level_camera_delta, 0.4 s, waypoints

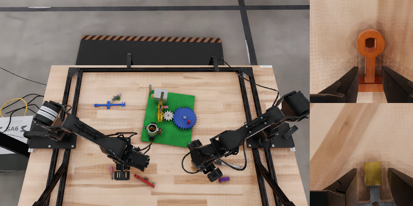R 179 1012 161, -35 91 -24, -50 3 86, 29. L -140 1022 184, 0 100 0, 1 0 -100, 20. Camera 1042, 0 91 42, 100 1 0

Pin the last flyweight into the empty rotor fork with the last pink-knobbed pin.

R497470500510500483516 L458468512473536499525
